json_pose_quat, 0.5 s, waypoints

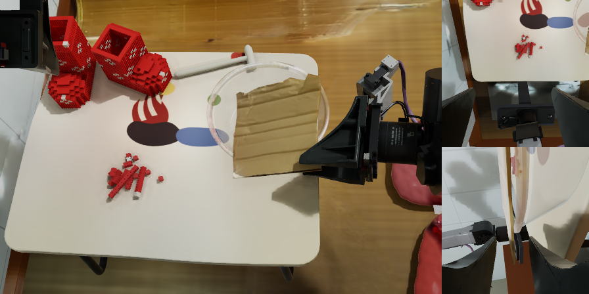R 266 -46 56, 14 98 -16, -2 -16 -99, 37. L 268 268 317, 46 -2 -89, -4 -100 1, 87. Camera -12 -13 727, 40 13 -91, 5 -99 -12
{"right": {"position": [0.266, -0.046, 0.056], "rotation": [0.645, -0.761, 0.054, -0.045], "gripper": 0.037}, "left": {"position": [0.268, 0.268, 0.317], "rotation": [0.009, 0.972, -0.016, 0.235], "gripper": 0.087}}

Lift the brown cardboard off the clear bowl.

{"right": {"position": [0.266, -0.045, 0.063], "rotation": [0.645, -0.761, 0.053, -0.045], "gripper": 0.000}, "left": {"position": [0.268, 0.268, 0.318]}}
